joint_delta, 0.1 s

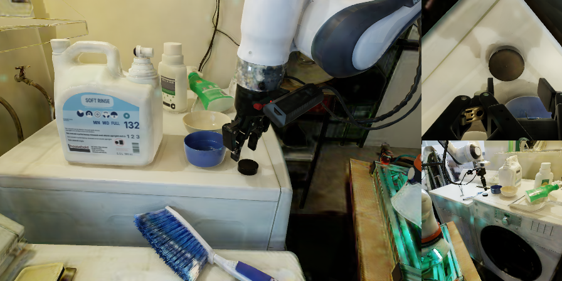R joints 16 -1 16 -130 -14 130 63, 455 244 56, 9 -15 -98, 39 92 -11, 54. Camera 336 723 339, 34 -81 -47, -91 -41 5

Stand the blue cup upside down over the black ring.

R535558530601390383689494
